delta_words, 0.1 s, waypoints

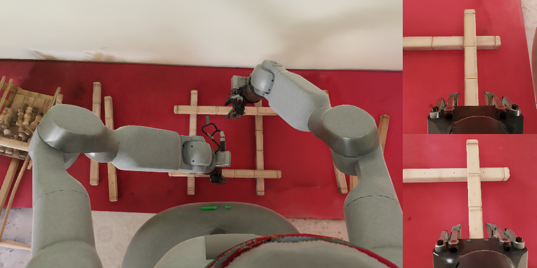R 88 1207 427, -34 94 0, 2 0 100, 45. L 80 1205 206, 34 94 0, -1 1 -100, 46. Camera 1247, 0 96 27, 100 0 0

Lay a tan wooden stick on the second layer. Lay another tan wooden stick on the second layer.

R right 1 up 12 tipaway 0 open 1 L left 1 up 15 tipaway 0 close 1
